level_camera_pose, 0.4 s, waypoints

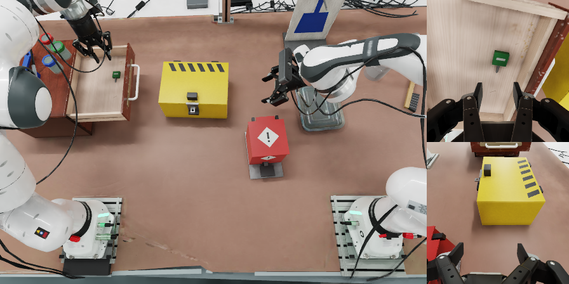R 149 867 496, -70 71 7, 9 0 100, 88. L -462 808 620, 11 95 -29, 97 -5 22, 45. Camera 1038, -4 95 32, 100 5 0
R537717374430571507509500600088 L385702405511595471597495522045

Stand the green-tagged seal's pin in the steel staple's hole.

L388709405514587453598494519045
